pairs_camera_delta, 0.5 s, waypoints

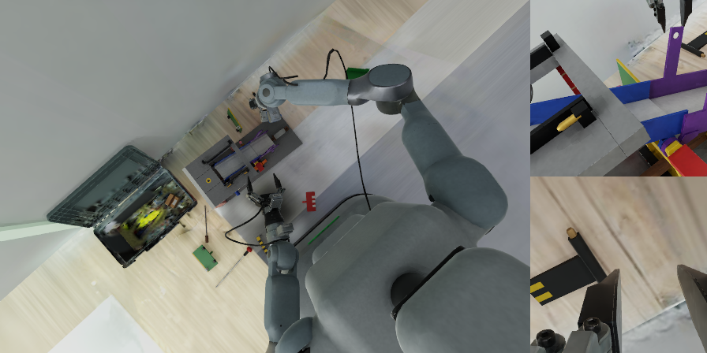R -40 -305 1194, -23 -11 97, -93 31 -19, 32. L -15 -6 1021, -26 -91 33, 91 -11 40, 100. Camera 1283, 0 -6 -100

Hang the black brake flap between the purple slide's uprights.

R: position x=+18 y=-50 z=+35 rotation rx=+16.6 ry=-2.1 rz=-17.5 grip=+1 | L: position x=+0 y=+0 z=+0 rotation rx=+0.0 ry=+0.0 rz=+0.0 grip=-1
